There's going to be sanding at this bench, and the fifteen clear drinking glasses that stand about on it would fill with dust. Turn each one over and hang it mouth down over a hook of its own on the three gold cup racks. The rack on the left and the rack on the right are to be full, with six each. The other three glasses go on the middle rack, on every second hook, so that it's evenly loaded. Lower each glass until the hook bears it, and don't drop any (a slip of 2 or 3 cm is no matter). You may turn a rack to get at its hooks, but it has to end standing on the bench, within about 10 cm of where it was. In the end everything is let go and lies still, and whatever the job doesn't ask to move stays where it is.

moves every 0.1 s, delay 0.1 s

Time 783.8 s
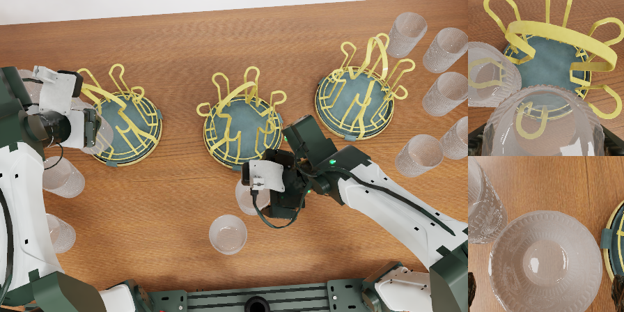C570 R512704306441580500497498600092 L425677336509583555599498486068

R498511501499502498500 L494527503497500498490
R497510502 L493527502
R496511501 L493528502
R498509500 L493523501497499499490
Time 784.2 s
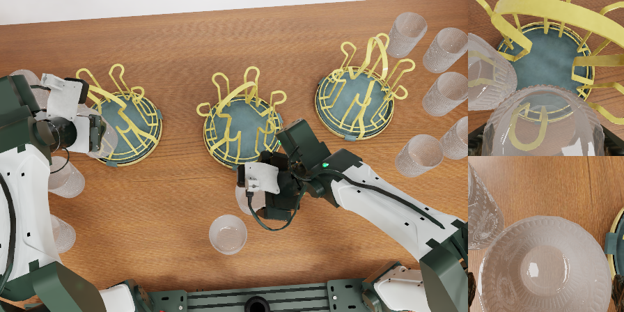C570 R510707306441581500498498600092 L425682336510584554599497485068

R499507501 L492520501
R499506502 L492519501
R499507502 L492520500
R499507501 L492519501
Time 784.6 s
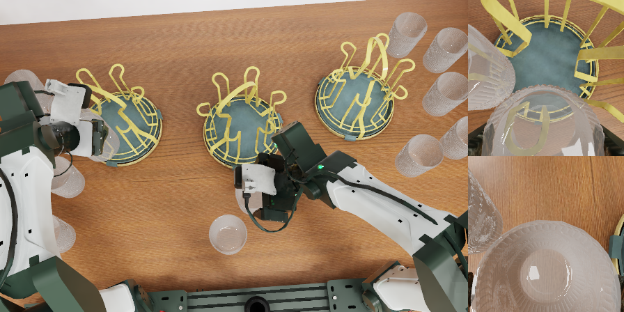C570 R509709306441581500498498600092 L425686336510584554599497485068

R499507501 L492519501
R499506501 L492519500499498499490
R500506502 L492518500
R501504502 L493514500
